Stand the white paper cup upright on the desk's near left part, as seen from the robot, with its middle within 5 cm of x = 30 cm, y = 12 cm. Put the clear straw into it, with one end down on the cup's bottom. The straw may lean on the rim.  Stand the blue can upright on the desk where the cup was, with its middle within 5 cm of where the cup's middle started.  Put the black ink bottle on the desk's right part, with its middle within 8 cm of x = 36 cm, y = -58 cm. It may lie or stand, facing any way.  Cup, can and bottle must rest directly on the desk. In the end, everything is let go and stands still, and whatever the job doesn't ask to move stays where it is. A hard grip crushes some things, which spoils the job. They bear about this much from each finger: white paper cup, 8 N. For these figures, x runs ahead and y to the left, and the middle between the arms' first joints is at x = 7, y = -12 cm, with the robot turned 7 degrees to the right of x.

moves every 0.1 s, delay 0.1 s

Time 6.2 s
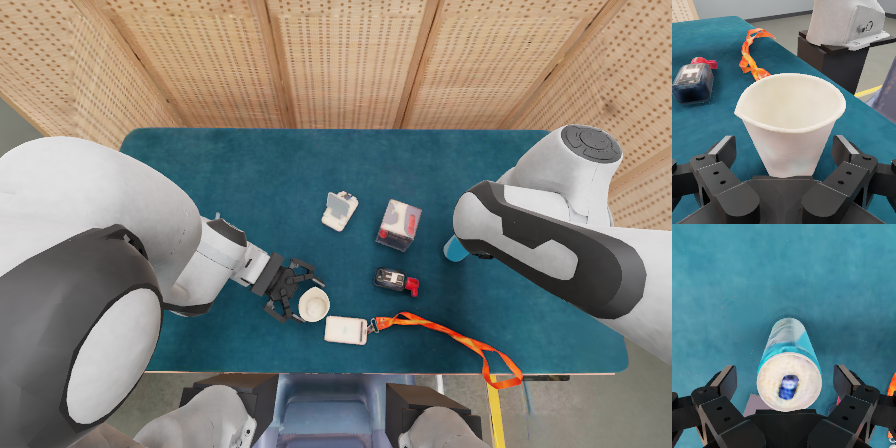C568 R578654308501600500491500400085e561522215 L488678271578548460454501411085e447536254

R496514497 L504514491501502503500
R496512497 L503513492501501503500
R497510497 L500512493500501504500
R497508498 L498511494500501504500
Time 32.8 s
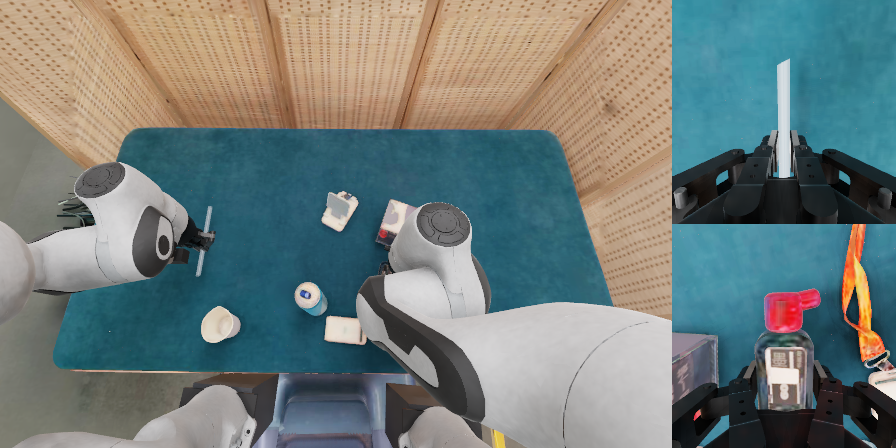C568 R536669287501600499472500404044e552522212 L416670305500600501400500499010e429523229

L499503502
L499503502
L499503502
L499503502
L499503502
L499503502
R511500499 L502493495495497499490
R523500498 L505483488490495498490
R536500496 L508470482485494496490
R545499496 L511458479484493495490
R541499496 L511456481487494495490
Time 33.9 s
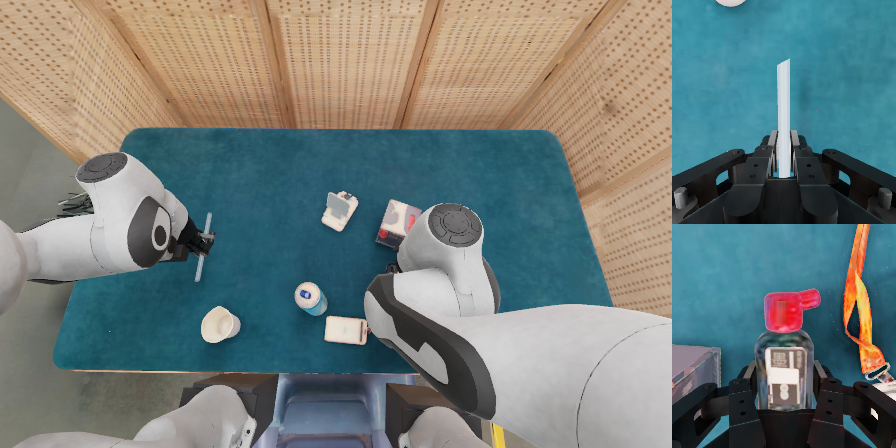C568 R544670286501600499472499404044e554521211 L417667300503599485400502493010e429522226

R542499496 L513453479488494494490
R542499496 L514453475487493494490
R538499497 L513459477488494494490
R541499497 L514458477487493494490
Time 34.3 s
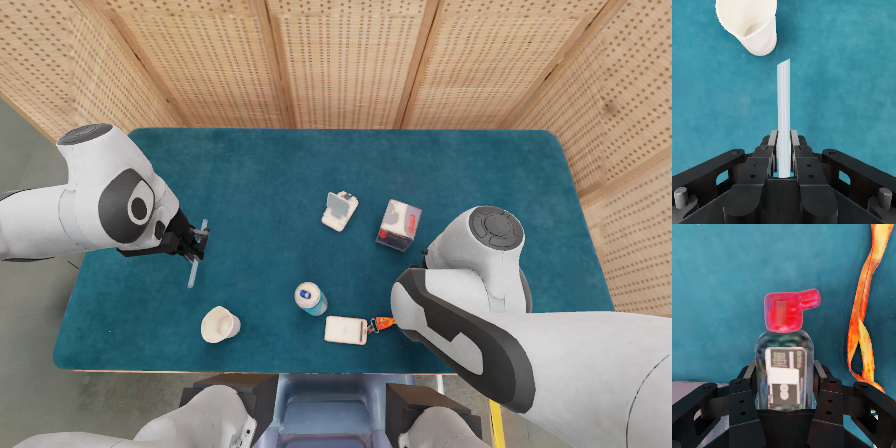C568 R555669285500600498472499404044e555521210 L420657294507596472401504487010e428521220

R544499497 L515457476486492493490
R540499497 L515461479487492493490
R543500497 L517460479487492492490
R545500496 L519460477486491491490
